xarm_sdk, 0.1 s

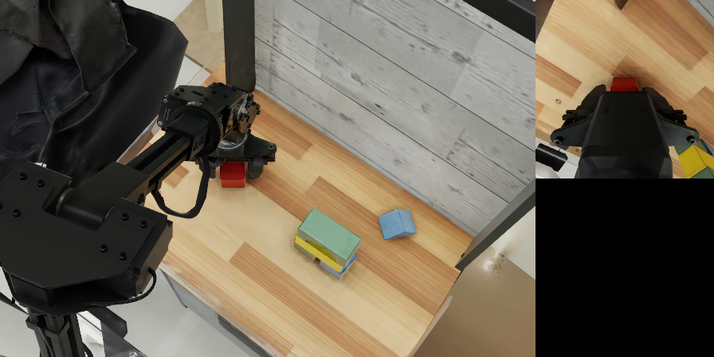R 305 73 33, 1 1 -100, 57 -82 0, 42. Camera 86 -132 764, 29 21 -93, 58 -82 0
arm.set_servo_cartesian([305.2, 72.7, 32.9, 180.0, -0.6, 34.9])
arm.set_gripper_position(640)

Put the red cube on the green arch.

arm.set_servo_cartesian([304.6, 72.1, 21.6, 180.2, -0.3, 34.9])
arm.set_gripper_position(651)
